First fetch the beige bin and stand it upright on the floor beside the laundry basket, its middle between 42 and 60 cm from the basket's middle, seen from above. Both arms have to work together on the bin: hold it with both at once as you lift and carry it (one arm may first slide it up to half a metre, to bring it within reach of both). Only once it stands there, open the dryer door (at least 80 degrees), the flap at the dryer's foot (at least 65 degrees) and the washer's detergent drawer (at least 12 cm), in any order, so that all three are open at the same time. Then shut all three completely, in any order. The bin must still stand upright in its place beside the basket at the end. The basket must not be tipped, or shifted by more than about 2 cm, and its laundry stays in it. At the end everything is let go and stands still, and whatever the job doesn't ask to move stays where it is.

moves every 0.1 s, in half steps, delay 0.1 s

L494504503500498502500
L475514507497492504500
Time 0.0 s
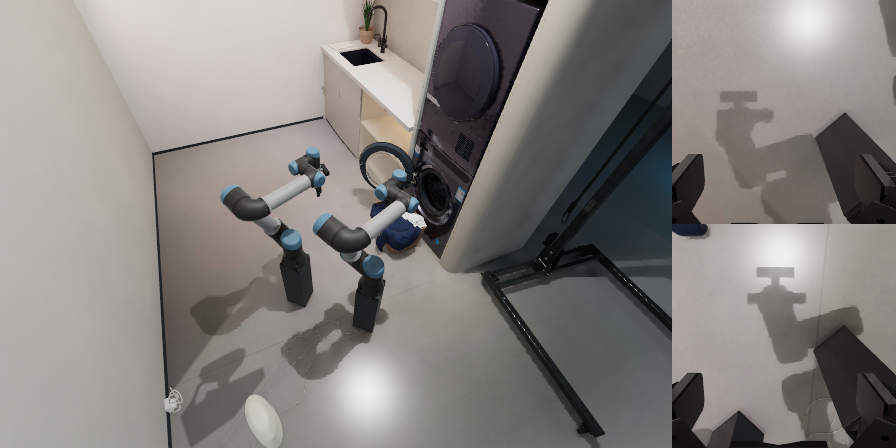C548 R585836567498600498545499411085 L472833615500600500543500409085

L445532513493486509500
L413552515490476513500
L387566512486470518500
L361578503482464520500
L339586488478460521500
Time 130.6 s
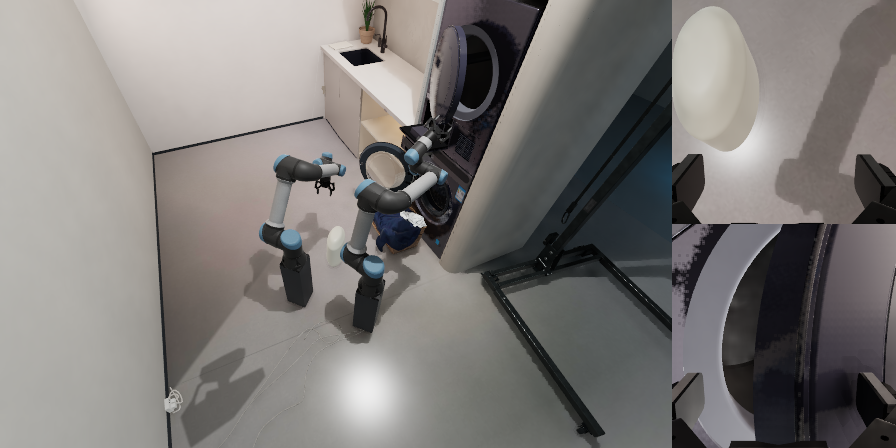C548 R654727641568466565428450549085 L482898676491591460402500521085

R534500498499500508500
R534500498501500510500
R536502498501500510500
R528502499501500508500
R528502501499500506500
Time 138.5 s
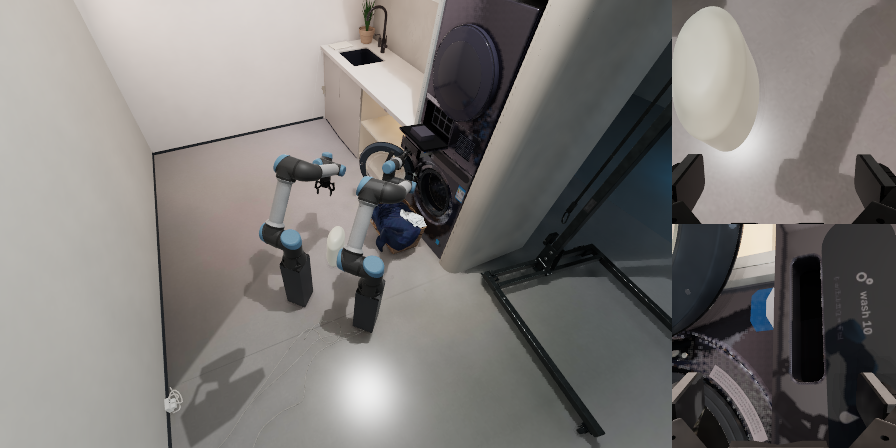C548 R628831702557530577531406514085 L482898676491591460402500521085

R502508502
R502506502
R502504502
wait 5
R511502505
R521502509
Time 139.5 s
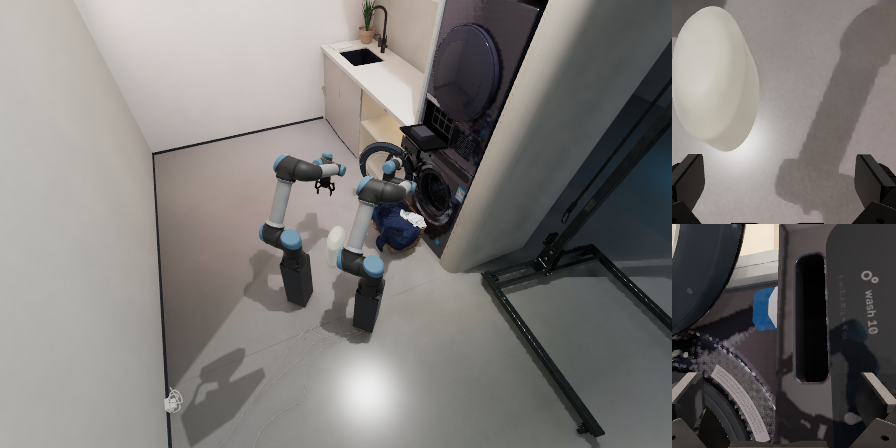C548 R629832702557530576531406514085 L482898676491591460402500521085

R530500512
R530500512
R530500512
R530502512
R530500512
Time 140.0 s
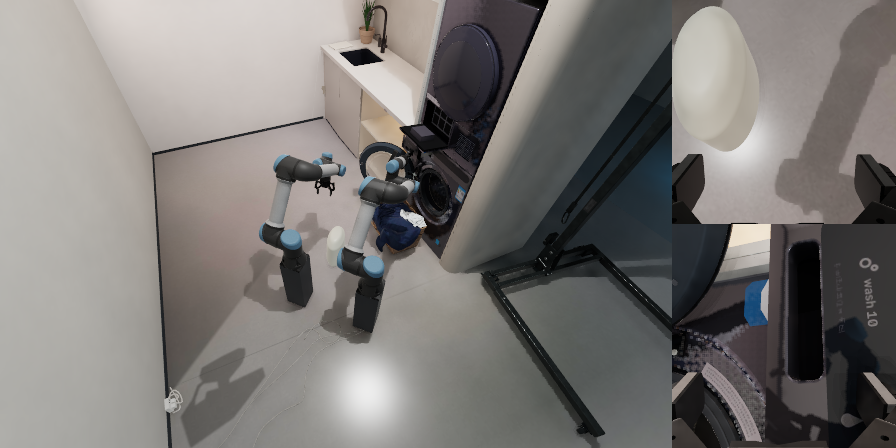C548 R635832705557530576532406514085 L482898676491591460402500521085

R528500513
R528500513
R528502513
R530502512
R530502512
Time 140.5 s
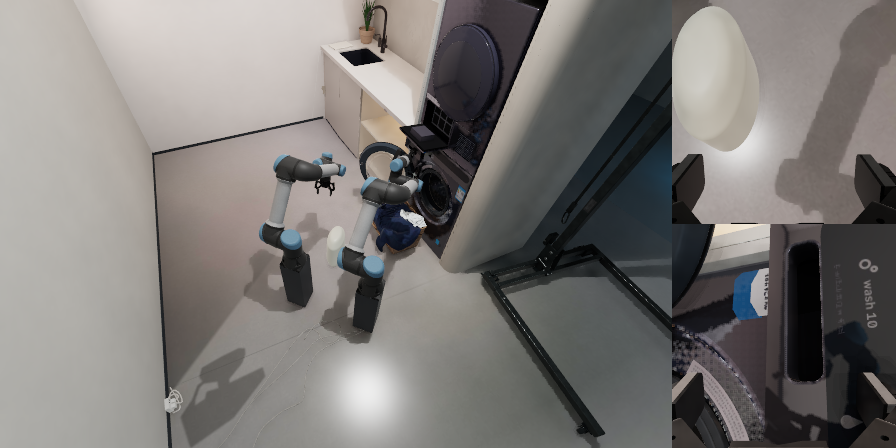C548 R641832708557530576532406514085 L482898676491591460402500521085

R532502512
R532502512
R530500512
R528500513
R528502513
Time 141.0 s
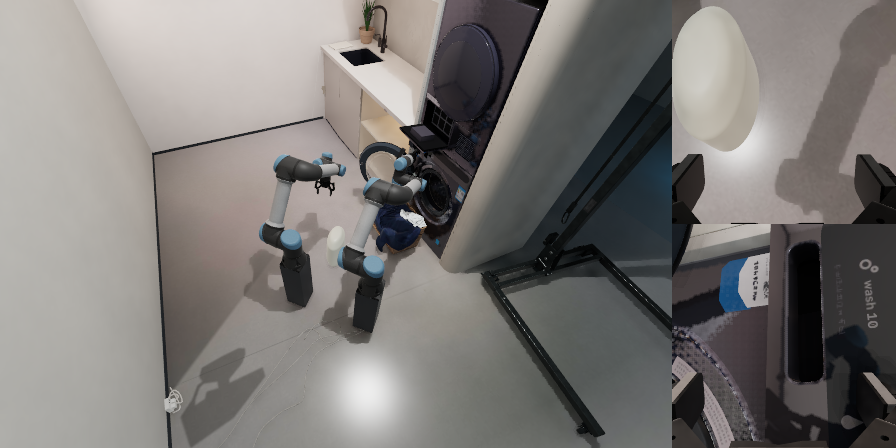C548 R648832711557530576532406514085 L482898676491591460402500521085

R530502512
R530502512
R530502512
R530502512
R532502512
